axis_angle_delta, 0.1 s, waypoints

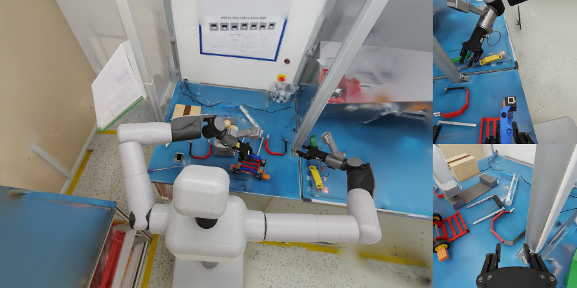R 445 -438 122, 57 65 -50, 71 -70 -11, 41. L 339 -175 200, -8 -70 -71, -99 15 -3, 22. Camera -199 -34 1173, 52 3 -85, 7 -100 1

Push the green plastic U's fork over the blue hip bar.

right position: -0.3 -2.4 -0.8; rotation: -0.37 0.20 -0.91 6.1; gripper: 4.1
left position: 0.1 0.1 0.0; rotation: -0.29 0.03 0.96 0.1; gripper: 0.0
